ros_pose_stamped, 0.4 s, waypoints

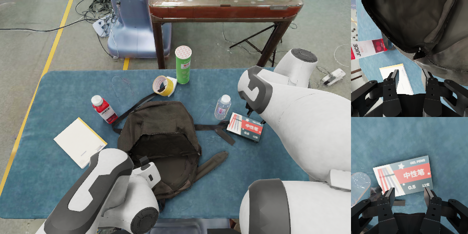R 529 -356 120, -13 5 -99, -61 -79 4, 50. L 356 178 124, 54 40 -74, -68 -31 -66, 40. Camera 222 -31 861, 39 1 -92, -2 -100 -2
right_pose: {position: {x: 0.5294, y: -0.3562, z: 0.1197}, orientation: {x: -0.944, y: 0.323, z: 0.068, w: 0.002}}
right_gripper: {position: 0.0501}
left_pose: {position: {x: 0.3561, y: 0.1780, z: 0.1240}, orientation: {x: -0.797, y: 0.485, z: -0.138, w: 0.333}}
left_gripper: {position: 0.0396}

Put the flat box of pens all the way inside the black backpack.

right_pose: {position: {x: 0.5921, y: -0.3735, z: 0.0533}, orientation: {x: -0.975, y: 0.222, z: 0.001, w: -0.001}}
left_pose: {position: {x: 0.3469, y: 0.1496, z: 0.1376}, orientation: {x: -0.788, y: 0.511, z: -0.152, w: 0.308}}
